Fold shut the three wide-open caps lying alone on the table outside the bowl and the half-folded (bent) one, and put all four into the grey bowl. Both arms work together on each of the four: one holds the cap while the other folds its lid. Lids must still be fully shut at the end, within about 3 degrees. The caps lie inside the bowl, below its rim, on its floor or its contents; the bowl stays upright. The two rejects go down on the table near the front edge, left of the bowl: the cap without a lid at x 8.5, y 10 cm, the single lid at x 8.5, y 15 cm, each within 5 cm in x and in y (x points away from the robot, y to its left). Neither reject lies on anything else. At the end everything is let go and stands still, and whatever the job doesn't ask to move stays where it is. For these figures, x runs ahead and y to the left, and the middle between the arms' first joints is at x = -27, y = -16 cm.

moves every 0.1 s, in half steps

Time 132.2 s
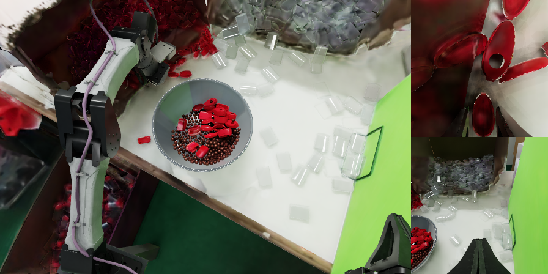C570 R556585256531532590594500467000 L460687371511597520586501448022

L501510488
L501510488
L501510488
L499510489
L501510488
L501510488
L501510488
L501510488
L501510488
L501510488
L501510488
L501510488
L501510488
L501510488
L501510488
L501510488
L501510488
L501510488
L498508488
L498506488
L497502486
L496498484
L496496484
L496496484
L495498487
L495500487
L496504488
L498508488
L498508488
L498510488
L497512486
L497512486
L497510486
L497510486
L497512486
L497512486
L497510486
L497510486
L497510486
L497512486
L497512486
L497510486
L497512486
L498506488
L499500489
L498490492
L498480496
L496478488
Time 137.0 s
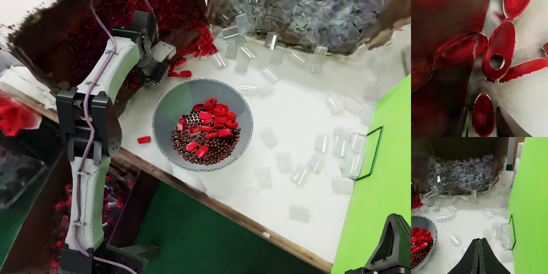C570 R556585256531532590594500467000 L460687371511598519586500448022

L493478479
L489478470
L484478461
L483484459496500500504
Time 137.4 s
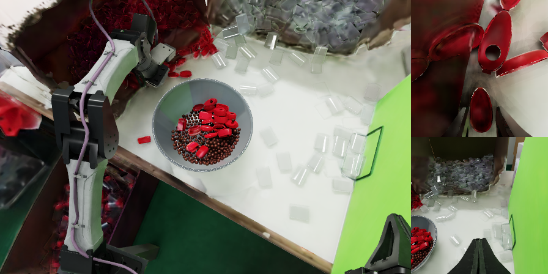C570 R556585256531532590594500467000 L460688368512597519586500448022

L486490465
L486486478
L484494479
L485494481
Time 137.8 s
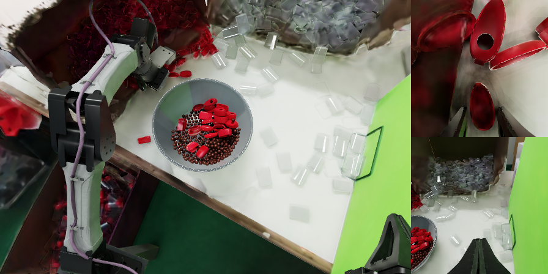C570 R556585256531532590594500467000 L460688367513597521585500448025

L486494482495500503500
L488494486495500503500
L489496492495500503500
L492496498495500503500
L495494503495500503500
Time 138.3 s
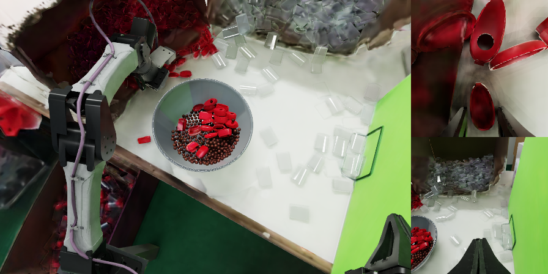C570 R556585256531532590594500467000 L460688367512597520585500448025

L498496505
L499496507
L498496505
L498496508
